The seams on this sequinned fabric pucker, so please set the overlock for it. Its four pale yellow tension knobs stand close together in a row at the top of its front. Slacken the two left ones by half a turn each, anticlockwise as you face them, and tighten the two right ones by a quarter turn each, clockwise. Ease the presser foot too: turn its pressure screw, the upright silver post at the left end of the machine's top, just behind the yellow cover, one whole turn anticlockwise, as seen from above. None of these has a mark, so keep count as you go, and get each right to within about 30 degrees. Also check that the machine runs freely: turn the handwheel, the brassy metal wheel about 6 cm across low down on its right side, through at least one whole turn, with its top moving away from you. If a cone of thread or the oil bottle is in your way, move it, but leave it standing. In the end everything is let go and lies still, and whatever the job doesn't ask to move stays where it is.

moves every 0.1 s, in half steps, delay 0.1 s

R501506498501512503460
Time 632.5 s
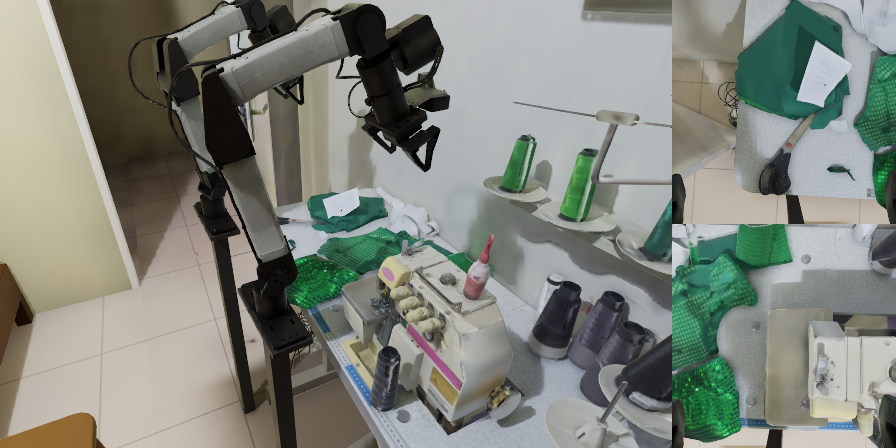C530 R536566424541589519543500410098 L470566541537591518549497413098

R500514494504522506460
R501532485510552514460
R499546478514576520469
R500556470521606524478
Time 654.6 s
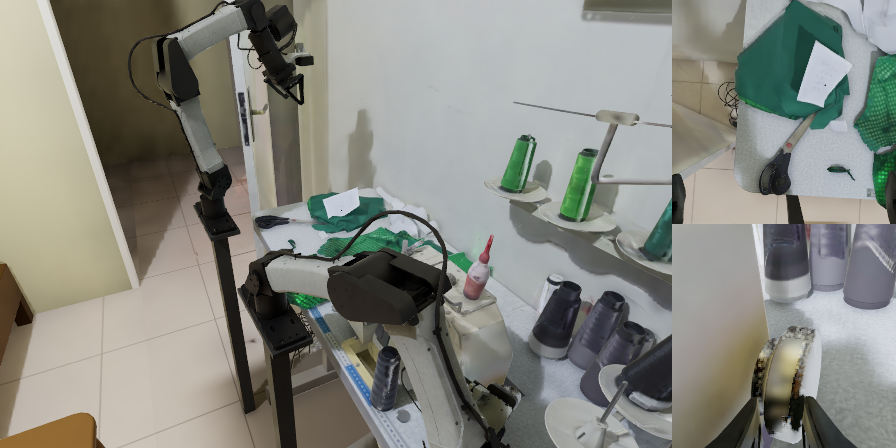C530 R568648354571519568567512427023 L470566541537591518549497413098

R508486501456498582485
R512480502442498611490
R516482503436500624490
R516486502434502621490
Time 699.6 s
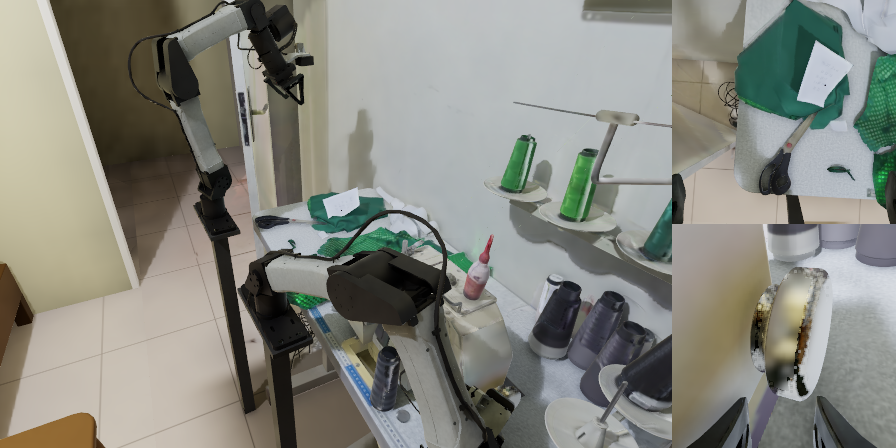C530 R567654354566530568569512428034 L470566541537591518549497413098

R510462497517506487500
R504468495518508491500
R503472492517508495500
R500474494518508498500
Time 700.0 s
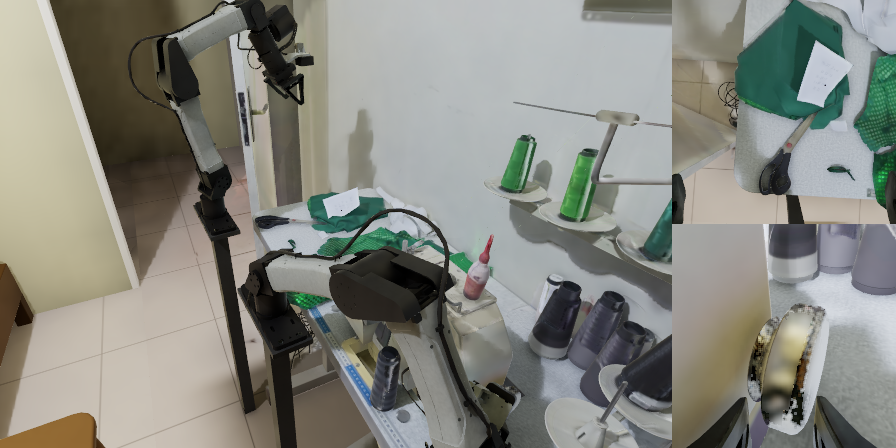C530 R568652355568526569570507429034 L470566541537591518549497413098

R500478494516506497500
R498482493513506498500
R498490495508504501500
R496496499506502502500
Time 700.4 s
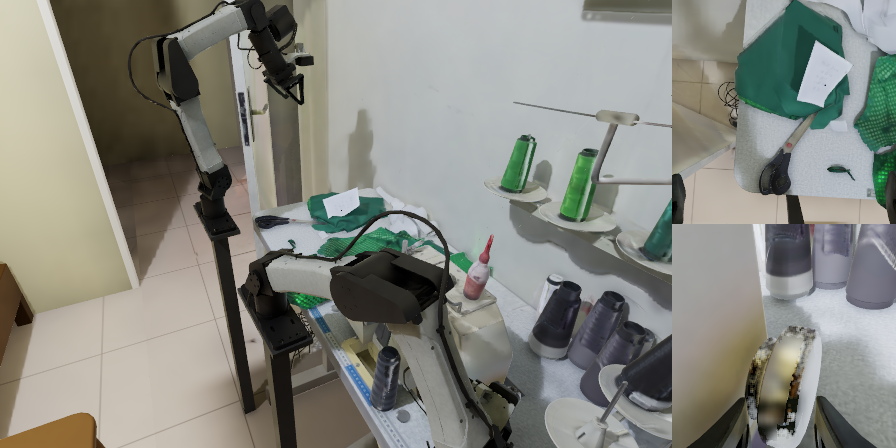C530 R569649355570520569569510428034 L470566541537591518549497413098

R496502499
R497504497
R498504495
R499504496
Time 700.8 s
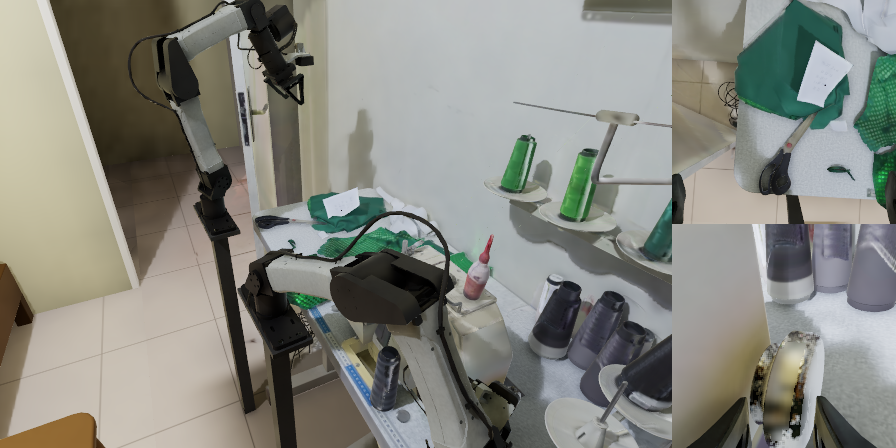C530 R569649355570519569568512428034 L470566541537591518549497413098

hold
hold
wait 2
R500502500497500501474
R500502500497500501474
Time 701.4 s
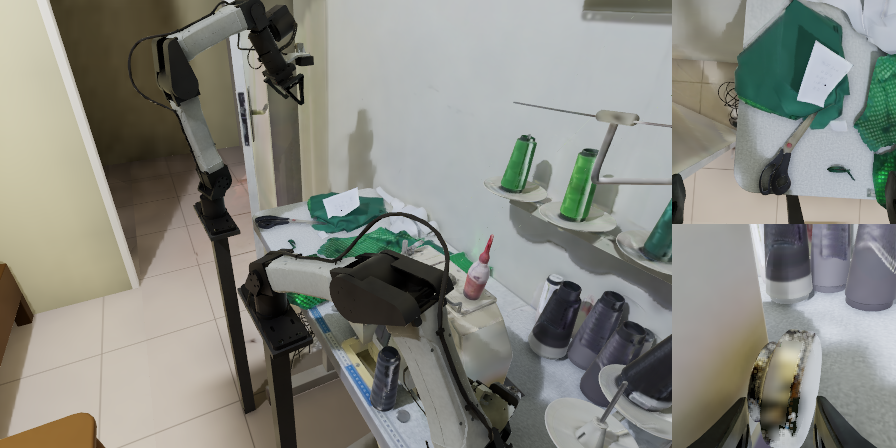C530 R569648355570519569568513428026 L470566541537591518549497413098

R501502498496500499482
R501502498496500499482
R501502498496500499482
R505508498489500500490
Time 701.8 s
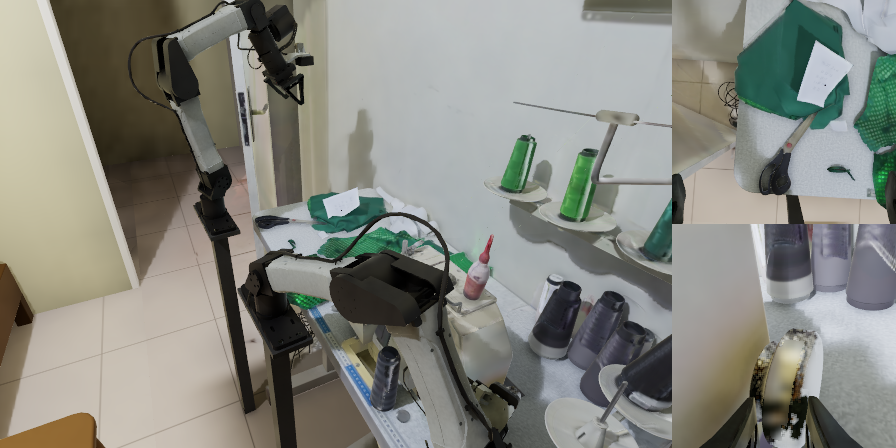C530 R569649355570519569568513428026 L470566541537591518549497413098

R508512496483498505490
R512510496478498515490
R514508496472496524490
R512506496470496536490
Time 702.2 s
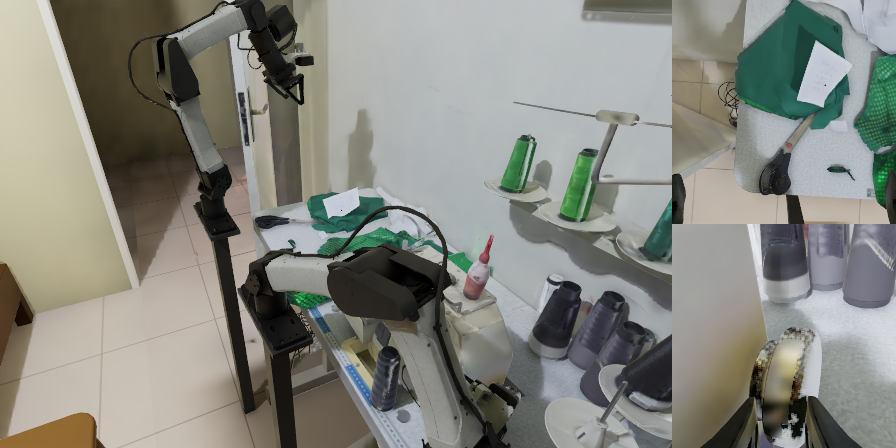C530 R569648354571522567566514426026 L470566541537591518549497413098

R511506500470496543490
R509506503472496550490
R506508508475498555490
R506510508474498557490
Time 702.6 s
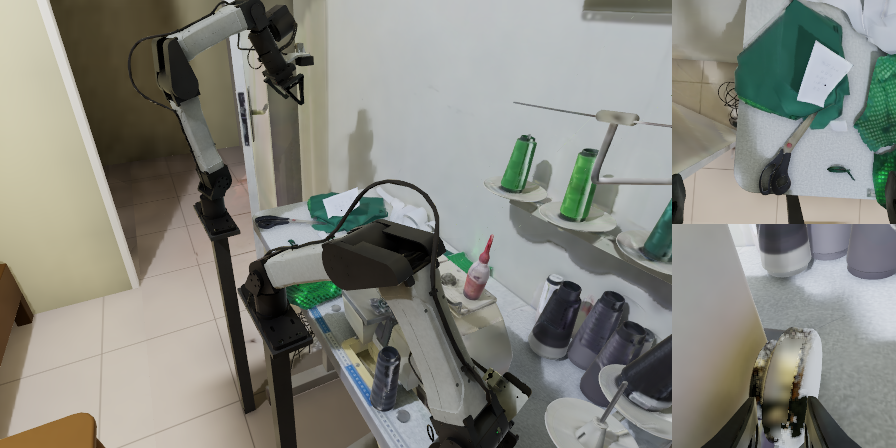C530 R569648355564540566564520426025 L470566541537591518549497413098

R505512510472498556490
R506516508472496556490
R506518508472496556490
R506518508471496553490
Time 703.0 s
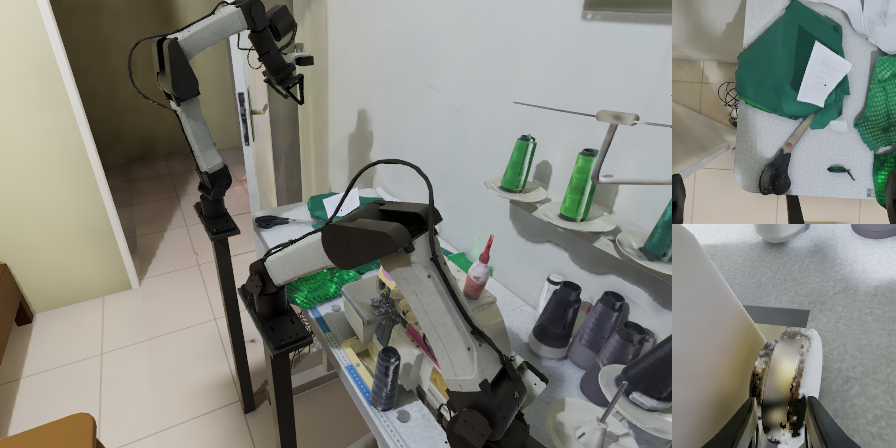C530 R570647355553559561559526424025 L470566541537591518549497413098

R501520509471496553490
R501520509471496551490
R499520508472496550490
R495520507474496544490
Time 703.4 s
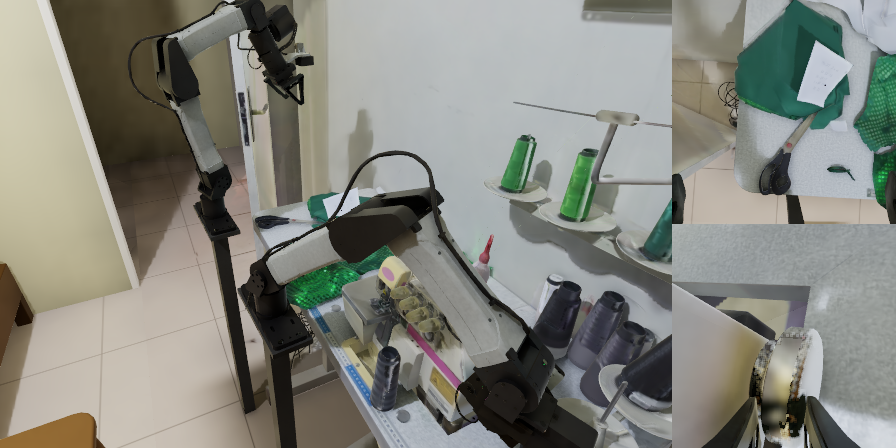C530 R571646355537576554553531421025 L470566541537591518549497413098

R494518504478496539490
R495518502482496532490
R498516499485494524490
R499508497489496513490
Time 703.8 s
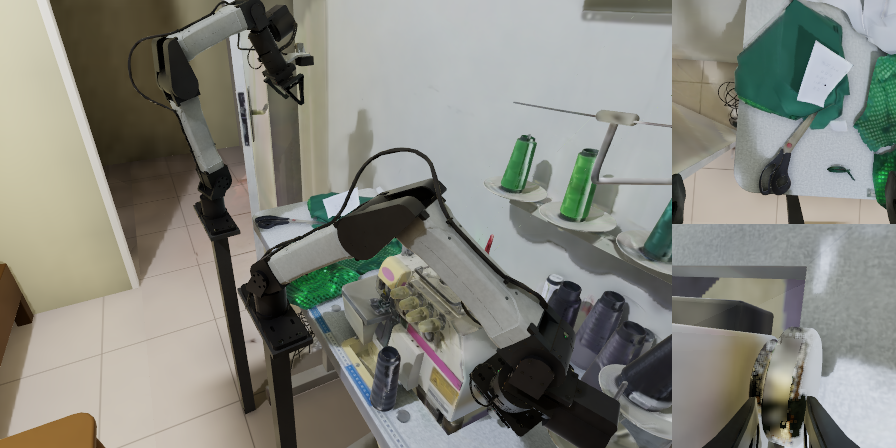C530 R571645356524585547548532418024 L470566541537591518549497413098

R499498496490496505490
R499498496493496502490
R499500496493496502490
R499500496493496502490
R499500496493496502490
R499500496493496502490
R499500496493496502490
R499500497493496502490
R499498497493496502490
R499498497494496500490
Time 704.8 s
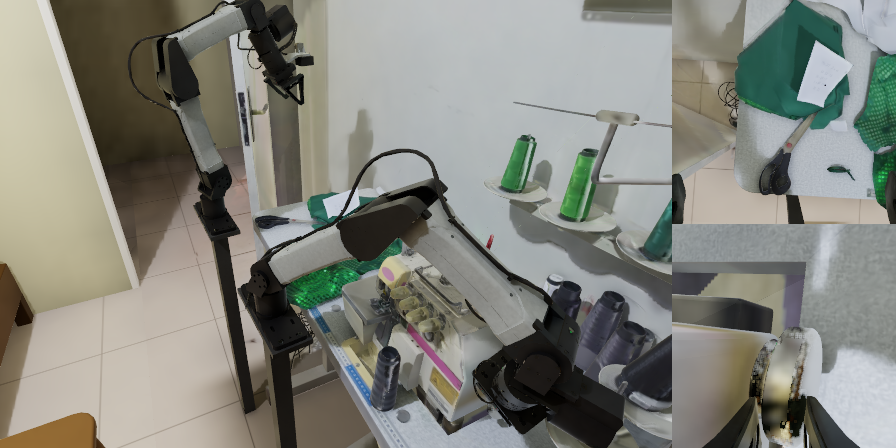C530 R572645356522586546547532418024 L470566541537591518549497413098

R499498497494496500490
R499500497496496501490
hold
hold
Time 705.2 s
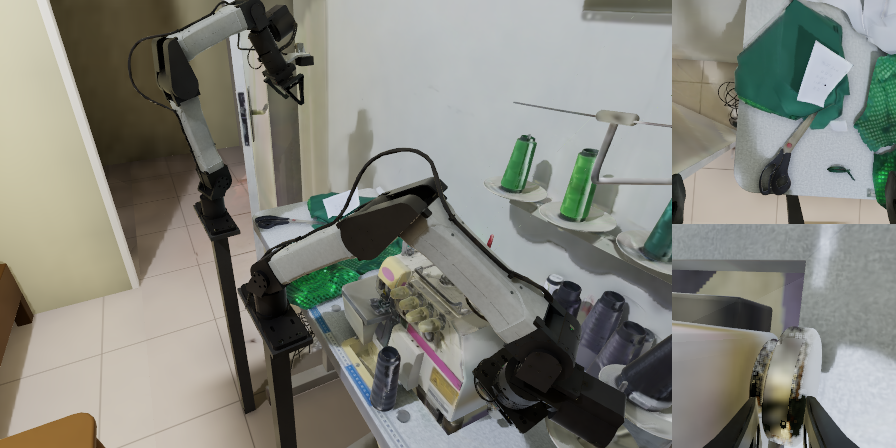C530 R572645356521587545548531418024 L470566541537591518549497413098

hold
R499498497499498497514
R498496495499498497511
R492486493503498492509
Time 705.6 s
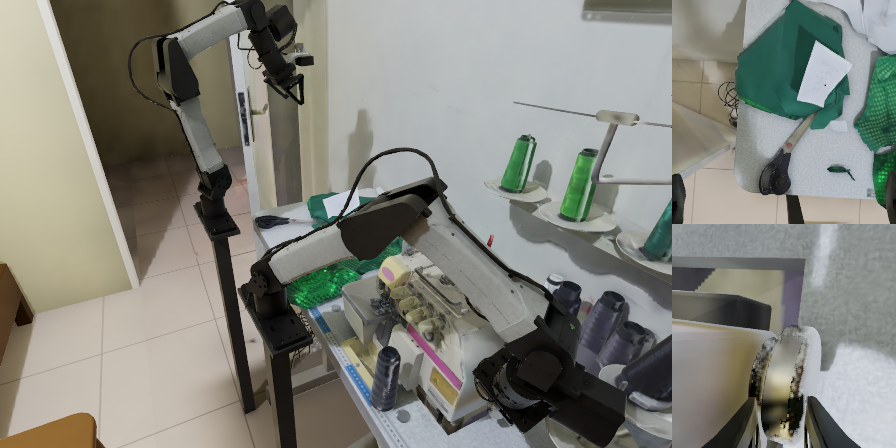C530 R571646355520588543549529418030 L470566541537591518549497413098

R490470499512502489500
R479450495517504483500
R470430489521506478500
R460406480525506471500
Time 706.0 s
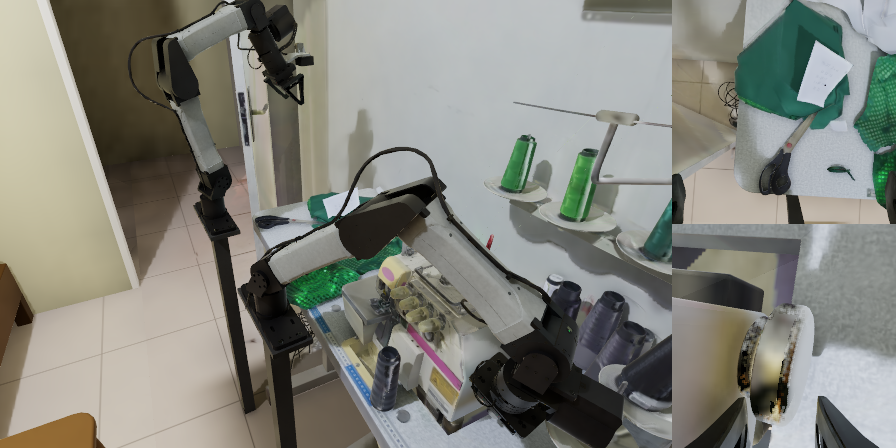C530 R569646353519589541552526418035 L470566541537591518549497413098

R457392478529506466500
R450388480533504467500
R440390483535502468500
R434392488532504463500
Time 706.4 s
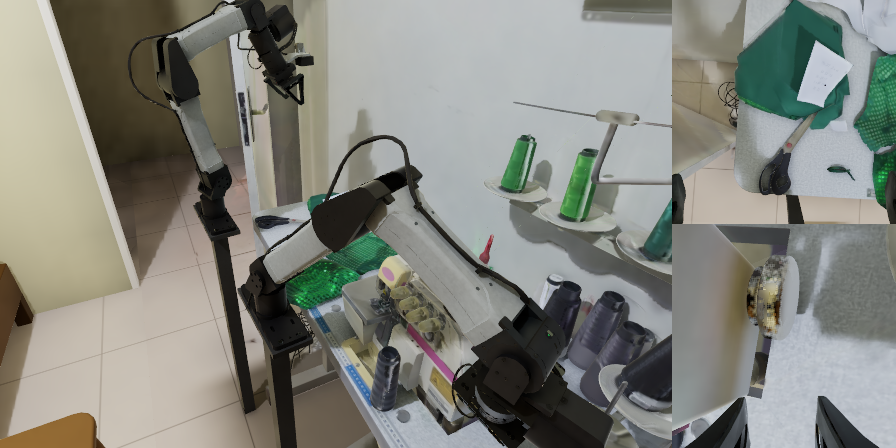C530 R560635343530586542553521418035 L470566541537591518549497413098

R433386485529506453500
R425384497519514439500
R416390511512520428500
R415414536507526431500
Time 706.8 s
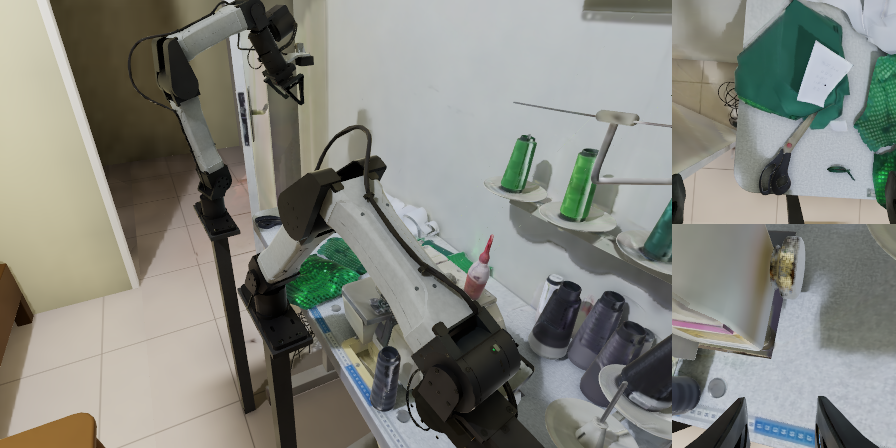C530 R546624336545578544554516417035 L470566541537591518549497413098

R429432541502530433500
R437456554505532444500
R440472564508532452500
R440482568511532457500
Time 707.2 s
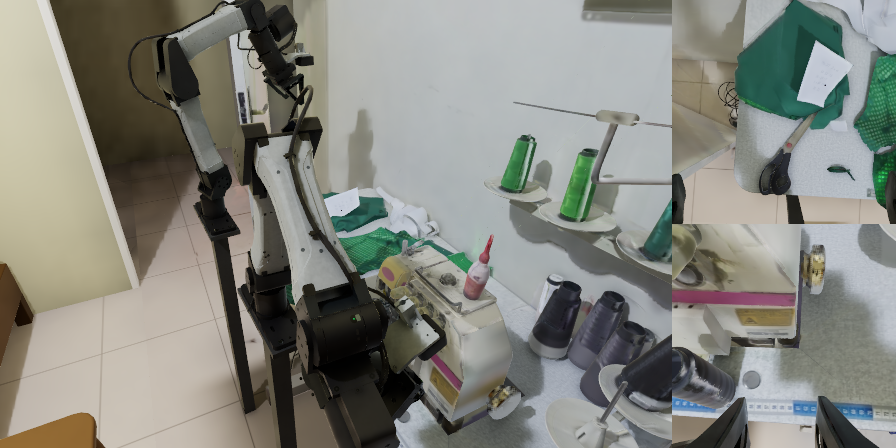C530 R527619344565567535544504410035 L470566541537591518549497413098

R439484566511532462500
R452494559511530463500
R466506556510528465500
R485520550509522467500
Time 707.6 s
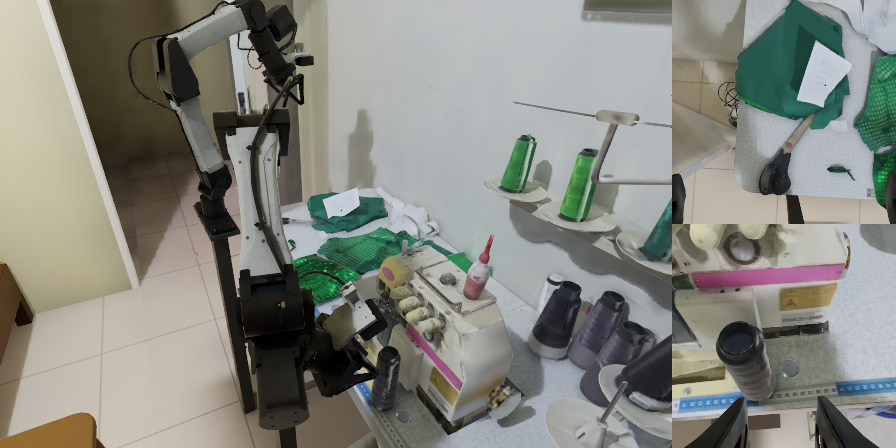C530 R513623355575561526532502405035 L470566541537591518549497413098

R496526541507520468500
R507514524504518470500
R512504513505518472500
R516488502507516475500
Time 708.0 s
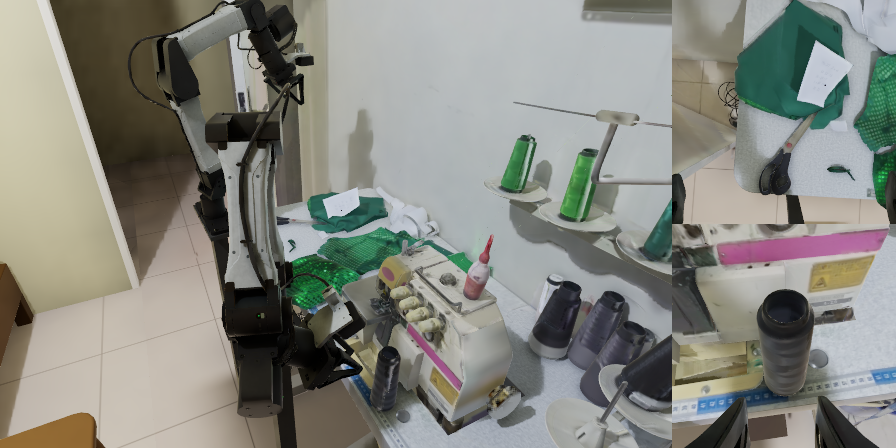C530 R509631362578558522527501404035 L470566541537591518549497413098

R519480500510514476500
R518474502514512477500
R517472506516512478500
R516472508518512479500
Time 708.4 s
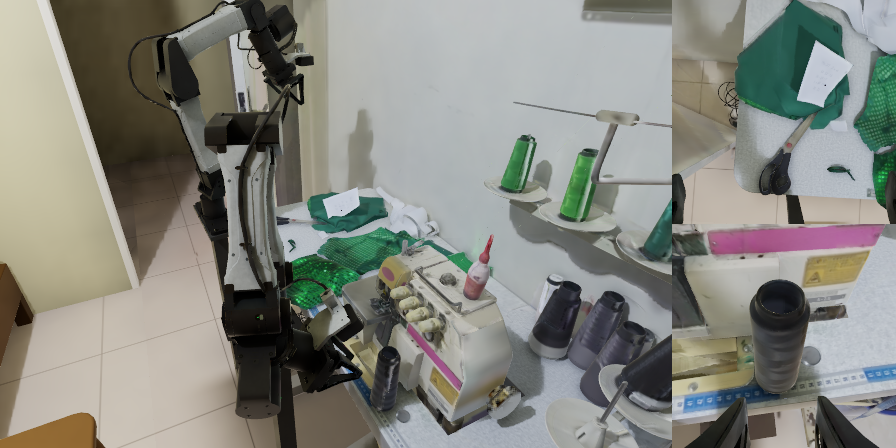C530 R509632362579558519526496404035 L470566541537591518549497413098

R516472508518512479500
R516474508518510479500
R514476509515508482500
R513478507512508485500
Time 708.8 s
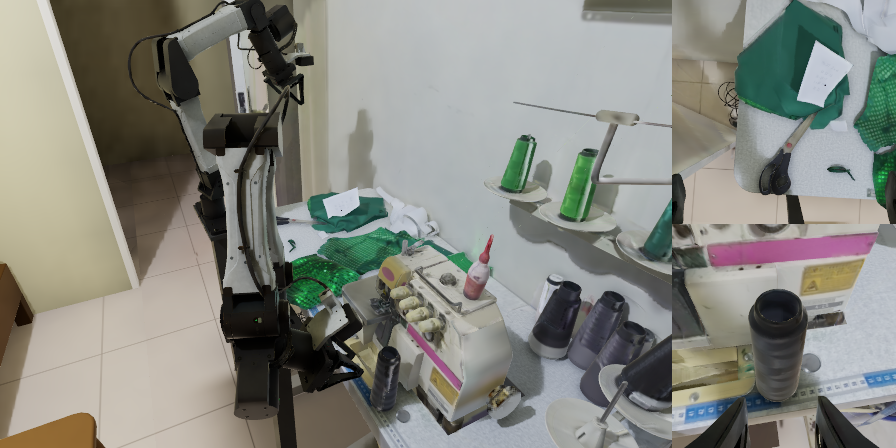C530 R510632362582554519524499403035 L470566541537591518549497413098

R509482503506506489500
R506488500503504492500
R503492497
R501496496
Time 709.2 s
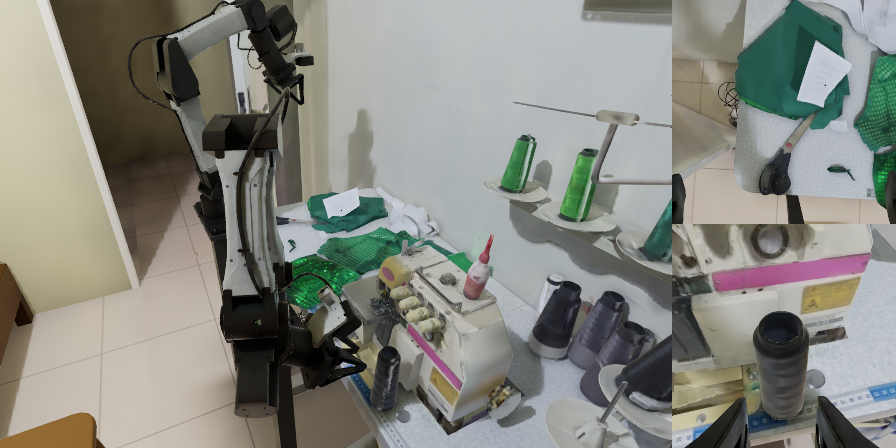C530 R511629363586548519521502402035 L470566541537591518549497413098

hold
hold
hold
hold
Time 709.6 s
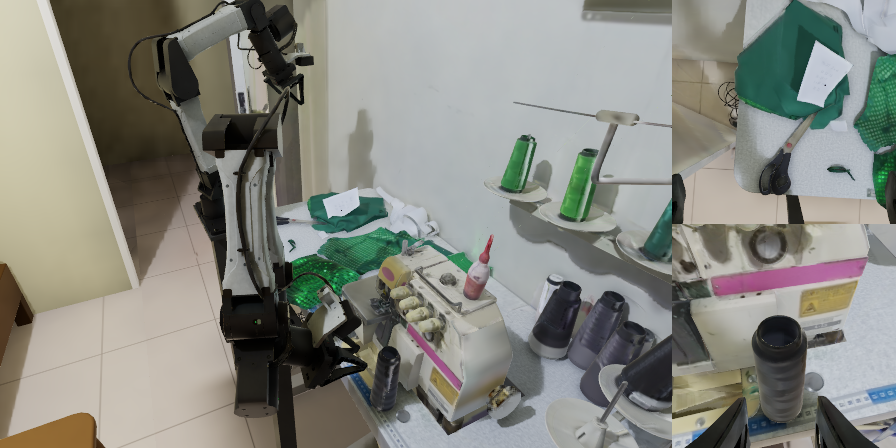C530 R511629363586547519520502402035 L470566541537591518549497413098

hold
hold
hold
R502506501499498502528
R506508502499498502528
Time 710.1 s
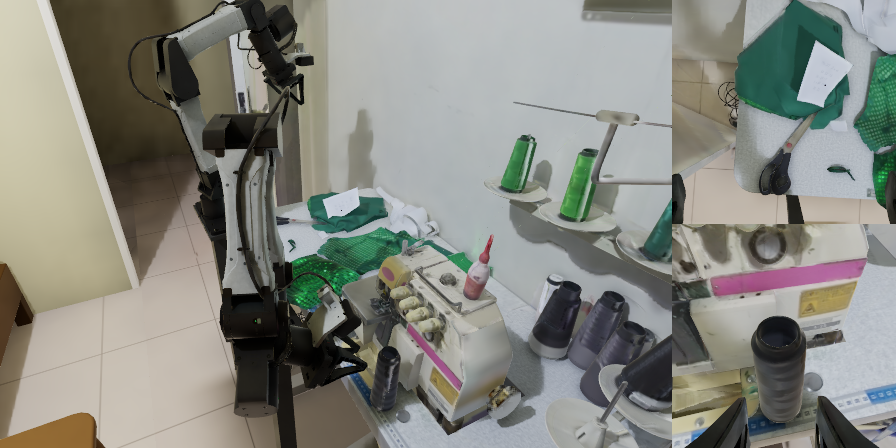C530 R511629363586547519520502402041 L470566541537591518549497413098

R515516505499498502515
R523522506
R534528512
R539528505
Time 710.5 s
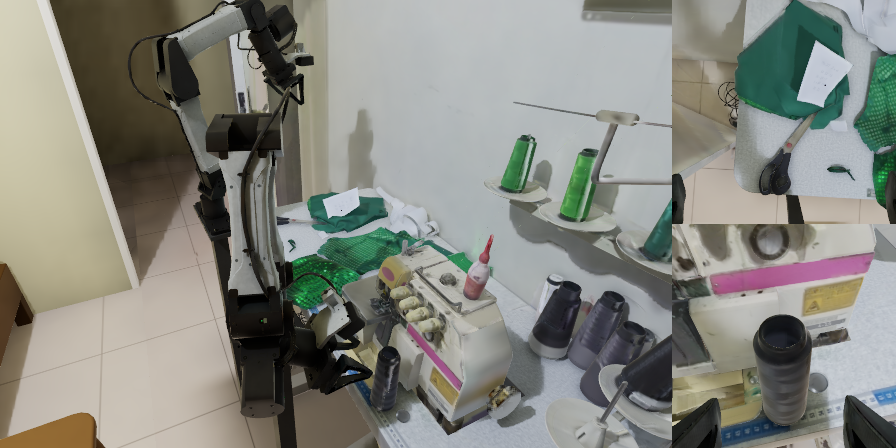C530 R513631364585548520521504402062 L470566541537591518549497413098

R544526501494502498500
R546522495492504497500
R541516491493504495500
R537510485493504495500
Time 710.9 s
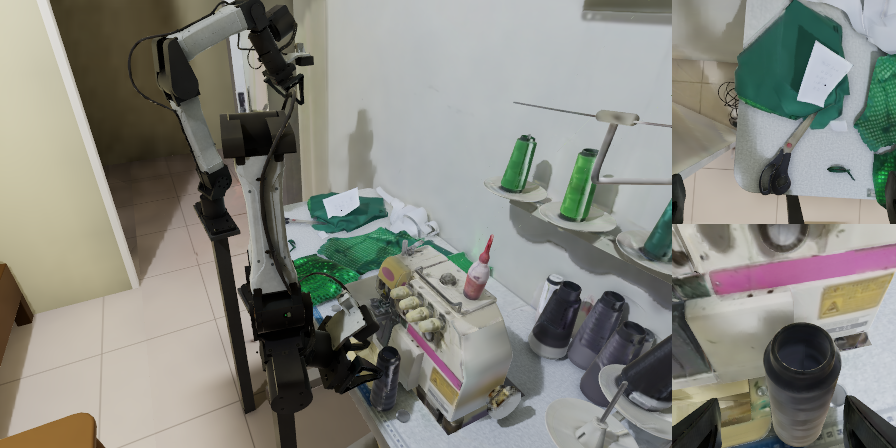C530 R518636368584550521522505403062 L470566541537591518549497413098

R533508484493504495500
R529508489493502495500
R525510494495500496500
R524510493
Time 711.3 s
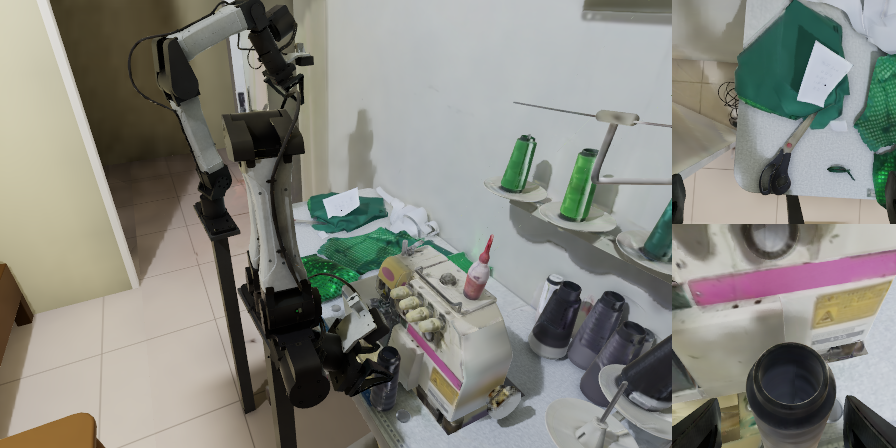C530 R522637367585549519520504402062 L470566541537591518549497413098

R525512496
R523514500
R517512500
R512510496
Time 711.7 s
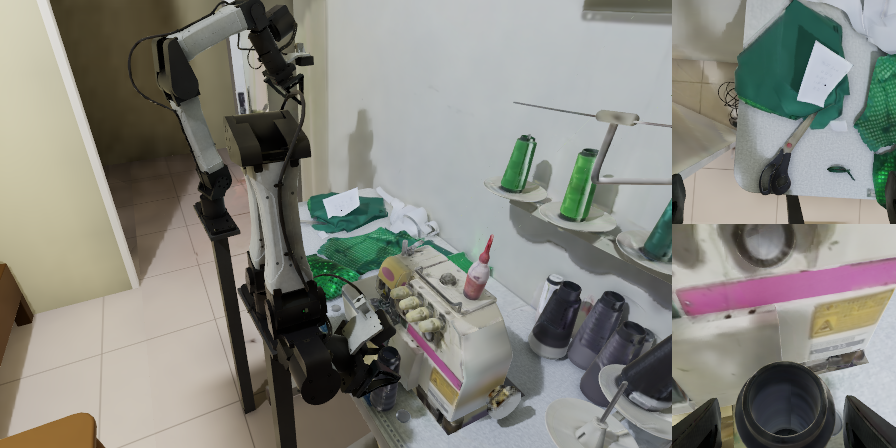C530 R525638367585548520520504402062 L470566541537591518549497413098

R508508494
R508508496
R504508499
R504508499
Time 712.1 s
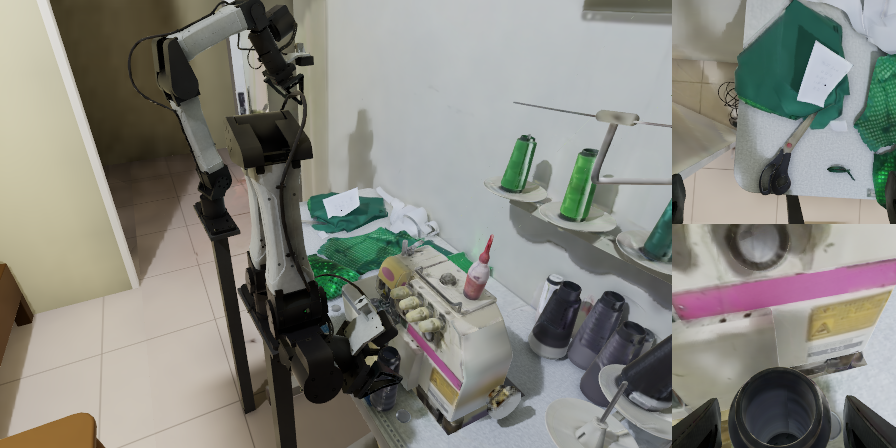C530 R526638367586548519519504402062 L470566541537591518549497413098

R502508501
R502506501
R500504500
hold
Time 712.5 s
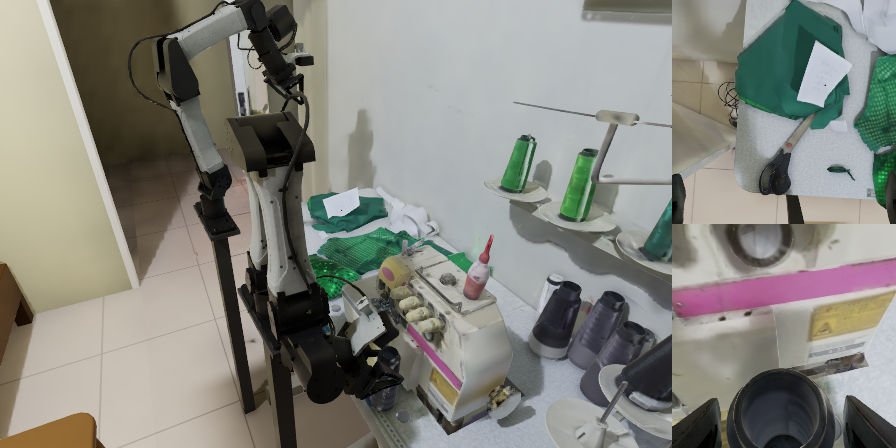C530 R526639367585548519520503402062 L470566541537591518549497413098

hold
hold
hold
R500500500500500500494
R500500500500500500494
